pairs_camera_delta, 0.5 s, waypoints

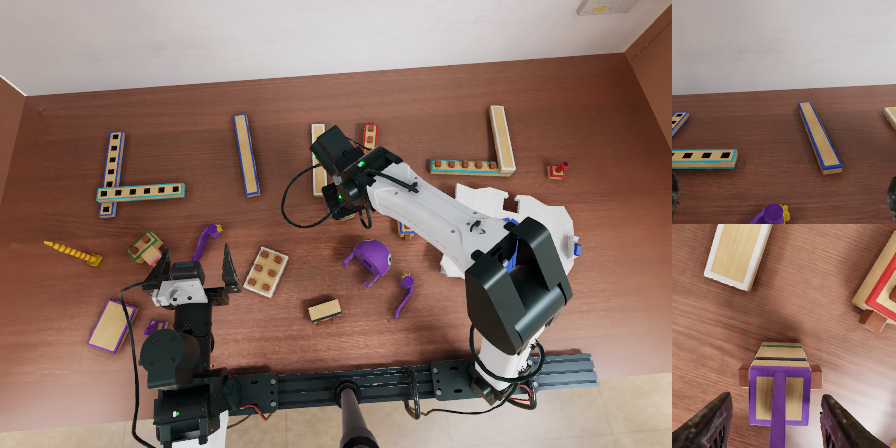R 22 -49 761, -9 7 99, 93 -36 12, 42. L -241 51 626, -10 -91 40, 99 -7 10, 96. Camera 786, 0 -32 -95

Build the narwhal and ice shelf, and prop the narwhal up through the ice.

R: position x=+0 y=+1 z=+2 rotation rx=-0.2 ry=+0.2 rz=+0.0 grip=-42 | L: position x=+0 y=+0 z=+0
